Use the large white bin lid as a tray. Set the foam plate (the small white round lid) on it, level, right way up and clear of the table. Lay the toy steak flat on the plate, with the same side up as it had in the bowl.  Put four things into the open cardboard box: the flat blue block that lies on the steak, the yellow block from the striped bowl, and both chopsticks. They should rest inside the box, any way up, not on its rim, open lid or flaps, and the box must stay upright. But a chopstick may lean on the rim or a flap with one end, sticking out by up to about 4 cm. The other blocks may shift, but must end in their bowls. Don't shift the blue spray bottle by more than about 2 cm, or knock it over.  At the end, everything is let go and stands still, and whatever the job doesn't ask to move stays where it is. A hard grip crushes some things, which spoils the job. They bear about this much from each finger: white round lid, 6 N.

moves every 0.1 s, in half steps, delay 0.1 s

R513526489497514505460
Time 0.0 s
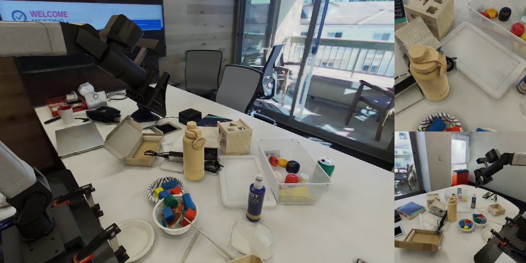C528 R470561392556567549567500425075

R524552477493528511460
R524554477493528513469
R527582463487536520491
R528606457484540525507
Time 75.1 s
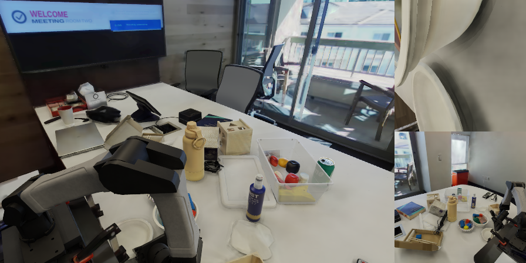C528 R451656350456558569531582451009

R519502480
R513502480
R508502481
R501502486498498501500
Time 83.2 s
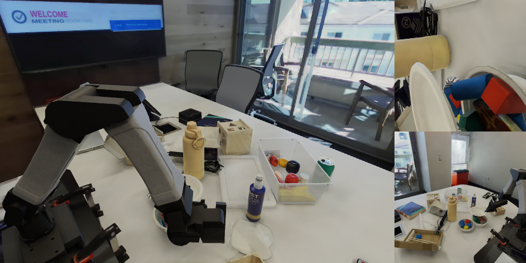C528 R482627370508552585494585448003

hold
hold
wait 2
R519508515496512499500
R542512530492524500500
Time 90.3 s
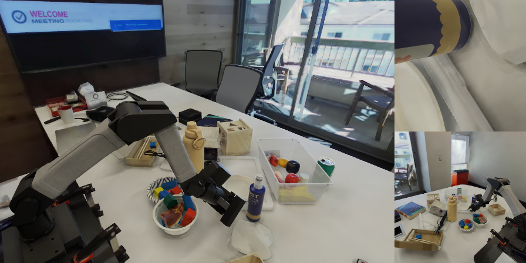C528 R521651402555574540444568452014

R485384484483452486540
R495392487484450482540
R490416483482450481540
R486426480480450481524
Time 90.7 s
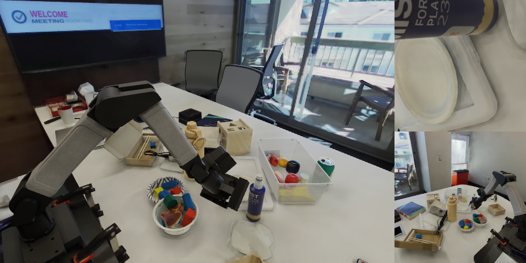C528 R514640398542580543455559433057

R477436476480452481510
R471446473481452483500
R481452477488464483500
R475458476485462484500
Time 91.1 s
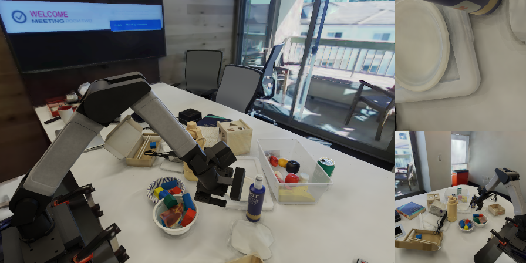C528 R507637394532585542474550418073

R465460473481460485500
R462456471477454482500
R466450472476452478500
R468450470475450476500
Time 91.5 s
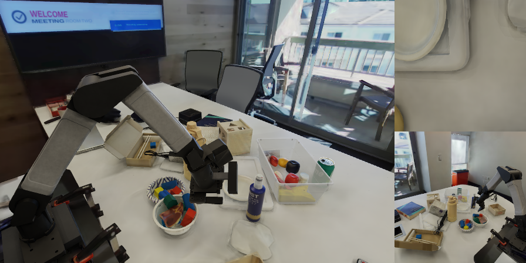C528 R499635389525589539492542410073

R466454472473450473500
R464456469473450473500
R463456463473450473500
R466456459476452472500
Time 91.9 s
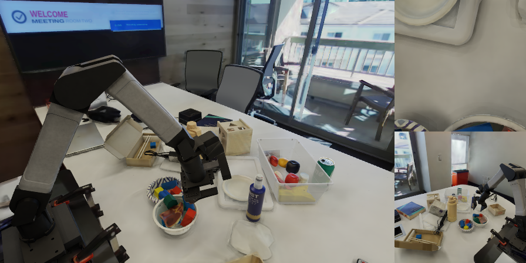C528 R491631384522592534518530406073

R468456460476452472500
R474456463479452468500
R477456466479452466500
R475458466481452467500
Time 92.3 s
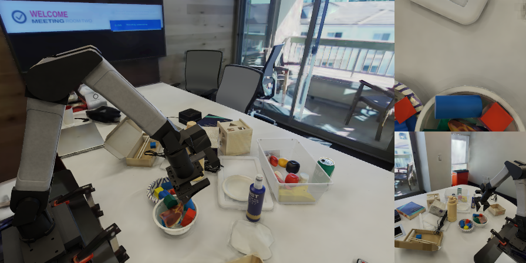C528 R483627378523593530543518411073

R476456464481454465500
R474458463483454465500
R471458465483454465500
R469466464485454468500
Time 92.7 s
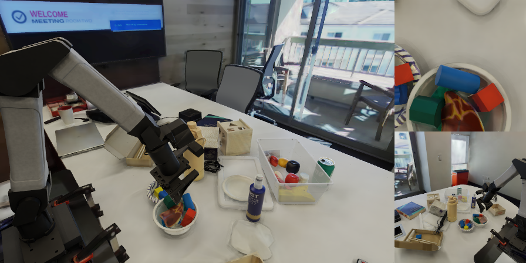C528 R477622373528592529564504423073

R469472464487456468500
R483480476491468475500
R491496486497484487500
R499510494501496496500
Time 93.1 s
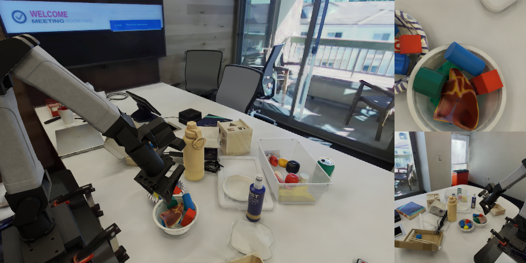C528 R471620368532590530577494436073

R495516495504502501500
R493520496505506503500
R489522495504506507500
R487522495506506510500
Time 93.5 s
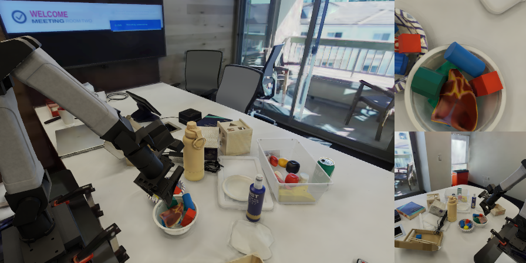C528 R471622367534589531578492438073

R490516498506506508500
R494510499505506503500
R496506501505506503500
R496504501503506503500
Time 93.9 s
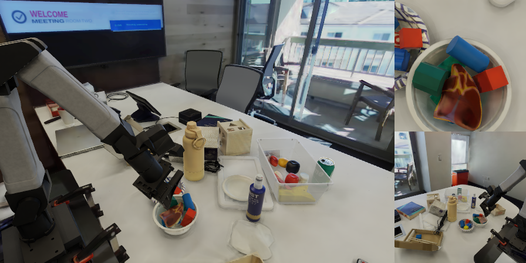C528 R470624367531590531578495437073

R498504501503504503500
R498504500503504503500
hold
R496506499
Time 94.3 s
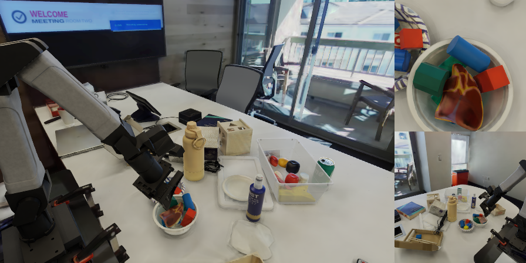C528 R469624367531590532577496436073

R494512499501504502500
R493514496
R495510497
R499506498
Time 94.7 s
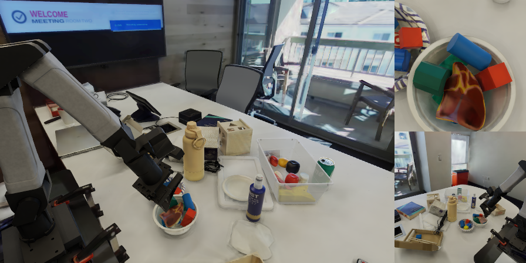C528 R469626367531590532576497435073

hold
hold
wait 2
R512520509505500497500
R525542518508500494500
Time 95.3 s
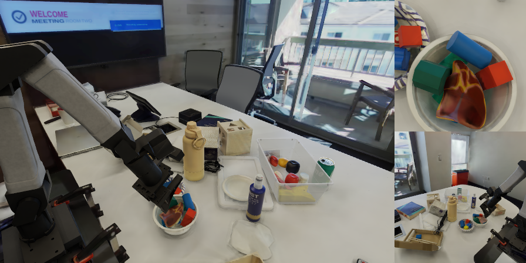C528 R469627367532589532576497435073

R520560529509498496500
R508566535508494500500
R498544528506494501500
R498538524506496499500
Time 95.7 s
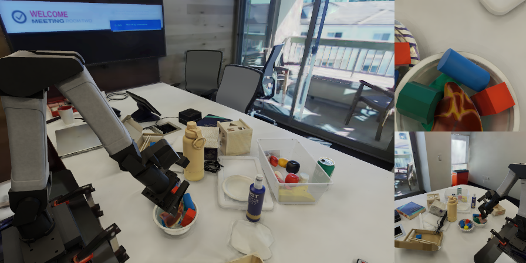C528 R474635370536586537575496434073

R505534524507496496500
R502530519504498499500
R495530505504500501500
R502524500507502497500
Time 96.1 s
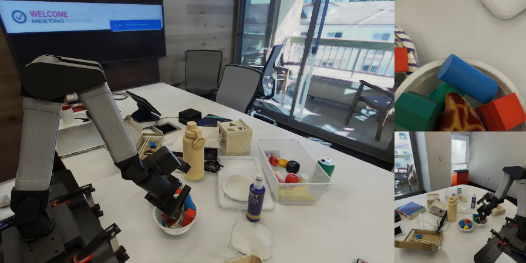C528 R476642373538583540576497435073

R502518499
R497520497504500501500
R498518501504500499500
R497518505505500497500
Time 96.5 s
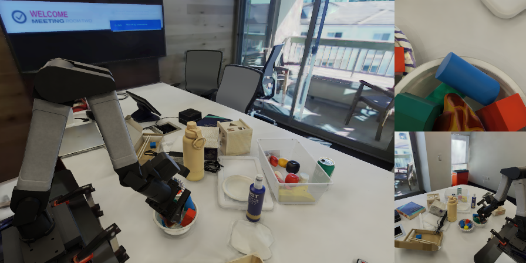C528 R477645373540581543575498434073

R495514503
R497514503502500499500
R501512504505498497500
R501514504
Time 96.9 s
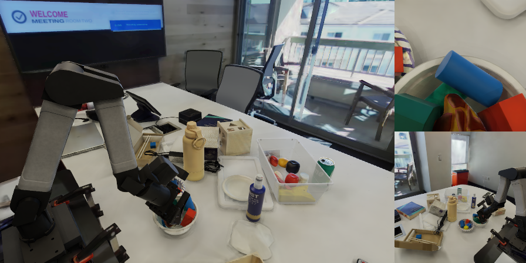C528 R477647374542579545575497434073

R498512501
R500506502
R503500503500500498495
R503498503500500498495
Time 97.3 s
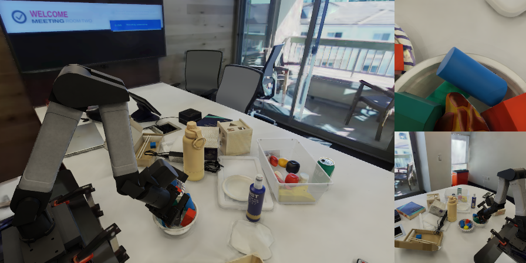C528 R476649374541579546575498434072

R502500500500500498489
R500502500500500500489
R500502500500500500489
R500500500500500500489
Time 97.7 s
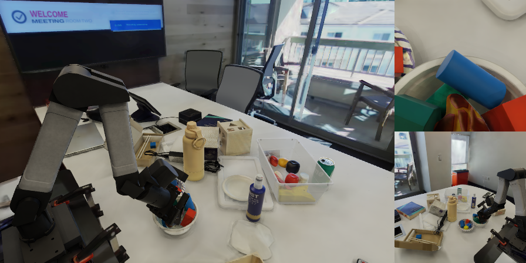C528 R477649374542578546575498434066

R500500500500500500495
R500500500500500500495
R500500500500500500495
R500500500500500500505
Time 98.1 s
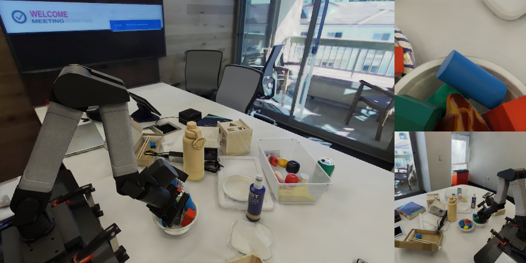C528 R477649374542578546576498434066

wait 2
R505480497499498498500
R508458494499496496500
R510430494499496494500
R517404498501498488500
R542380522504498484500
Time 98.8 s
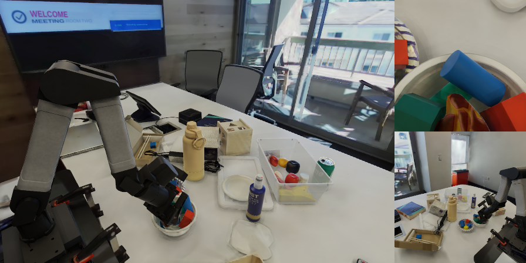C528 R474645373539581544575500434066

R561370539504500481500
R583404556506504485500
R599436568506510485500
R594464565504514491500
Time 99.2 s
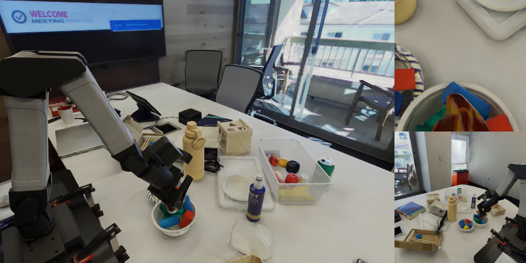C528 R481631377541579546575499434066

R578488555500516500500
R570494551500516502500
R578486555502516499500
R581482558503516497500
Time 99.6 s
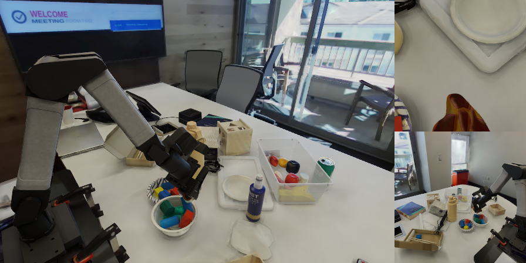C528 R493631386543579543571500430066

R581484558503518497500
R579488559502518499500
R577490559502518499500
R577492559502516499500
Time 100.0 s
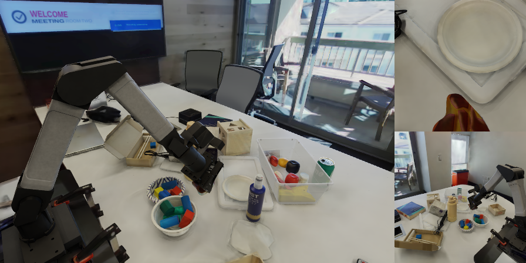C528 R504631394545580541566502425066

R577492559503516497500
R575494558503516497500
R573496558503516497500
R572498560505516497500
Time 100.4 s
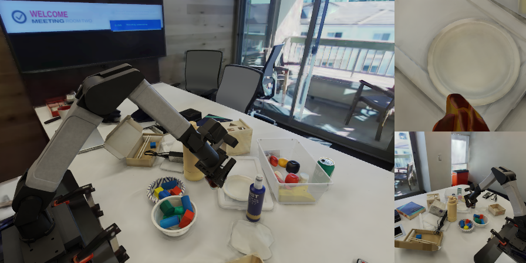C528 R514633401546580539561504421066

R572500560504516499500
R570502559504516499500
R572502560505516497500
R570502559503516497500
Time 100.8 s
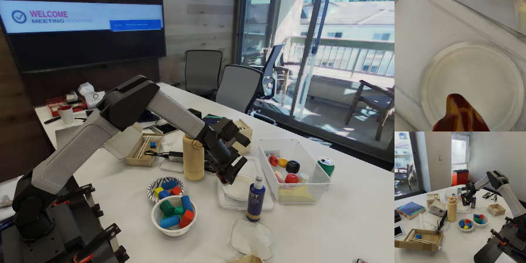C528 R526636410547580536554506416066

R569504559503516497500
R562516553503514495500
R557528546503510495500
R547540517501510494500
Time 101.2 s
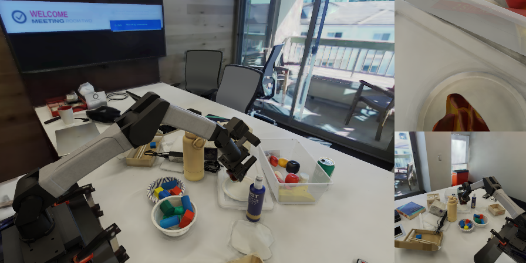C528 R536640418549580534548508413066

R540540497502510492500
R531530489501508494500
R528520492502506492500
R528512494502504492500
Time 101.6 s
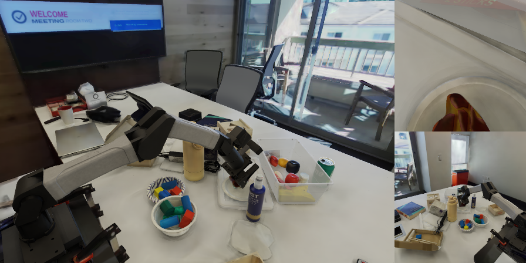C528 R539649419550580533546508412066

R523508497502504492500
R514508501501502496500
R506506501
R504502501500500500500
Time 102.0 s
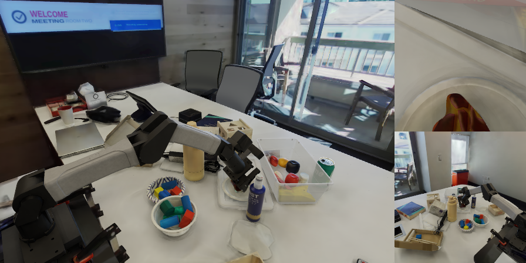C528 R540653418551579533545508411066

R500502500
R494508499500500502500
R496508499
R494510499
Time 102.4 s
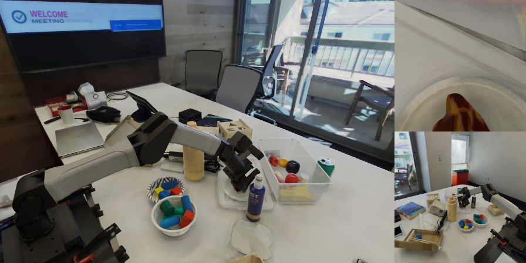C528 R540653418551579533545508411066

R494508499
R496506499
hold
hold
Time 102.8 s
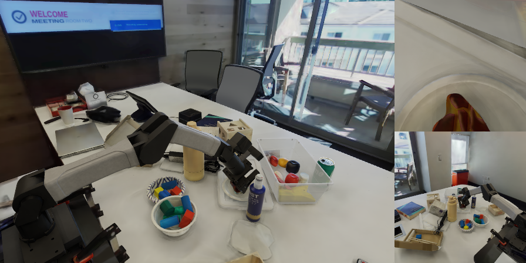C528 R540654418551580533545508411066

R498502500500500502514
R498502500500500502508
R498502500500500502506
hold
hold
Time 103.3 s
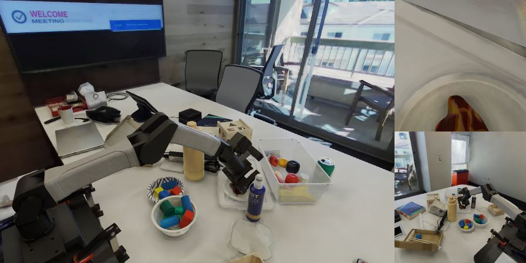C528 R540654418551580533545508411074

hold
hold
R520452513504500493500
R534406522509500486500
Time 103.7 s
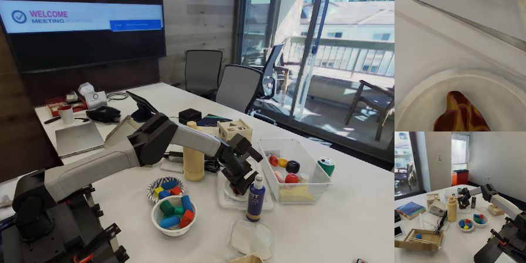C528 R539655417549581532545508411074

R518366512507500487500
R490336498504500493500
R492344498504500491495
R493352504506482483495
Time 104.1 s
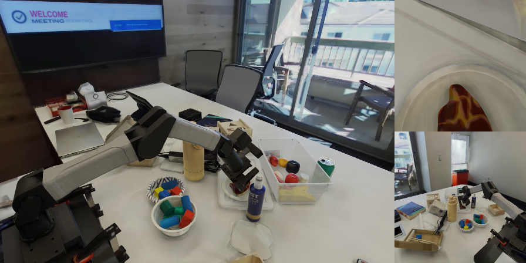C528 R537647416548582531544508411072

R478382499502466484489
R447428488494452492489
R438454484491446494489
R442456485494442492489
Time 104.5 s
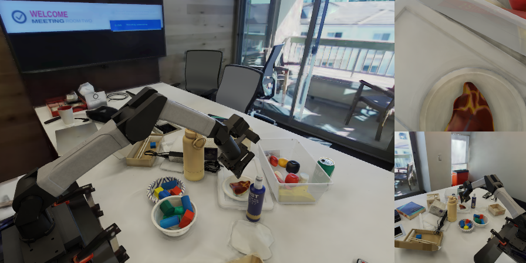C528 R532636415545581537556507417054

R447448488496442489495
R451436489497440487500
R451428489497440487495
R451428489499440485491
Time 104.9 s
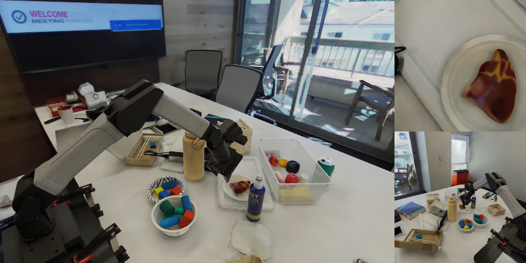C528 R522638412533584542573506432050

R451434489499440485500
R444440493499440485500
R441444497499438485500
R438442502499436485500
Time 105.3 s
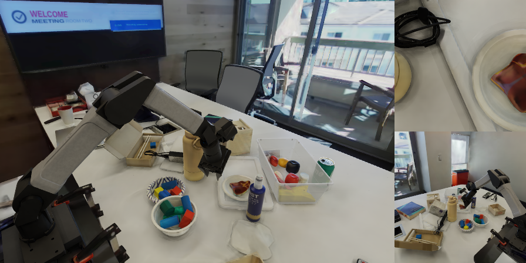C528 R511635409519586548590504457041

R439442506502436484500
R439440508504436482500
R437442508504436482500
R439444504504436482500
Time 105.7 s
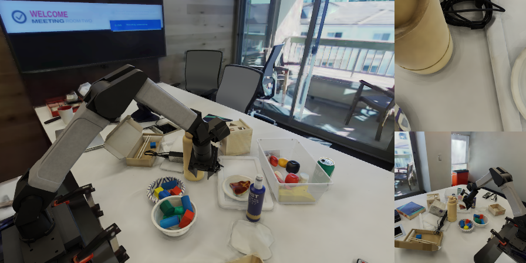C528 R501633407505587549599503484041

R442444501504438482500
R445446500504438481500
R445446500506438481500
R445446500506438481500
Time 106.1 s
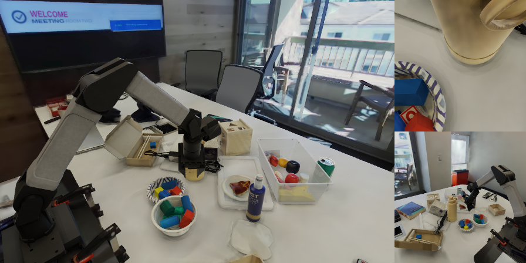C528 R491630405493588548599502512041

R442446501506438481500
R444446501506438481500
R444448501508438481500
R444450501508440481500
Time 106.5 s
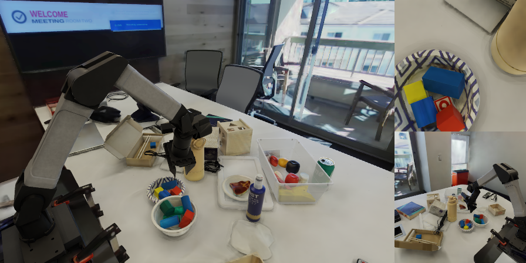C528 R481627403481588543592500539041

R443452499508440481500
R447482500507450487500
R454506502506460491500
R463518502505472495500
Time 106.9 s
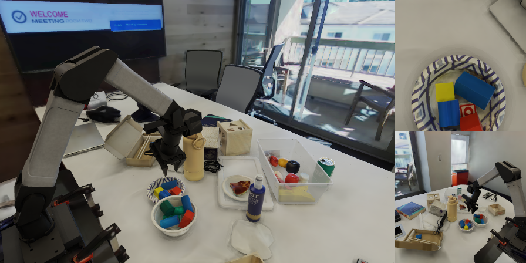C528 R474624403474588539581498559041

R473522500503484497500
R480524499502492499500
R479528495500496502500
R476532490497498505500
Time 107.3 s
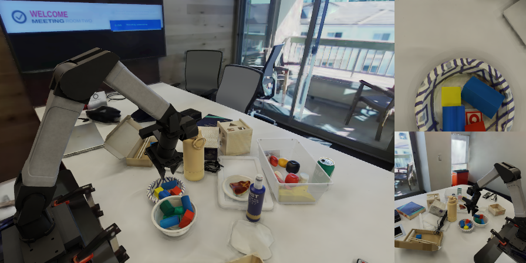C528 R471628403473588538576495565041

R476530490497498505500
R479522493
R482512496
R482506496
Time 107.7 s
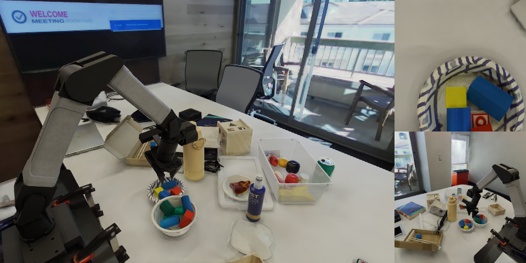C528 R470632402471588537576498565041

R484504496
R484504496
R484504496
R486502499
R489504502500500502500
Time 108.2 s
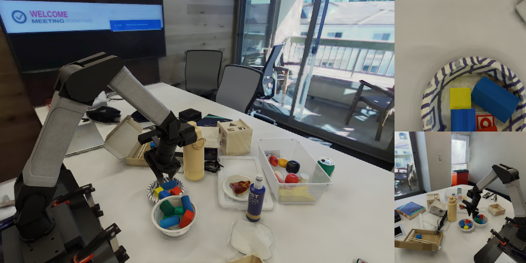C528 R468633401470588536575499566041

R493506503
R494510501
R492514498498500501500
R492510498
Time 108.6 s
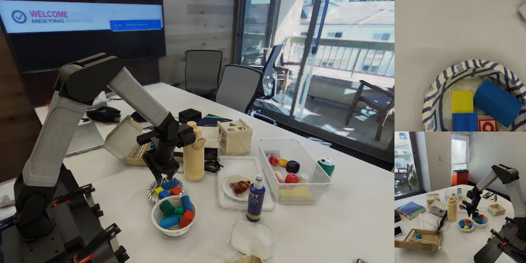C528 R467634402470588536575498566041

R496508499
R499506498
R499506498
R499504498
R501504496
R500504498
R500504498
